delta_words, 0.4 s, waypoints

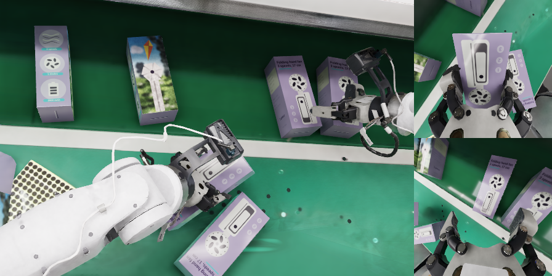R 443 717 385, -48 75 46, 83 23 51, 119. L 179 723 201, 63 69 36, 56 -8 -83, 85. Camera 849, 22 91 35, 97 -23 0

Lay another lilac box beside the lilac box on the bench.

R right 71 down 15 away 59 tipnear 12 cw 20 tipright 6 open 1 L left 16 down 43 near 10 tipnear 11 ccw 9 tipleft 18 close 27
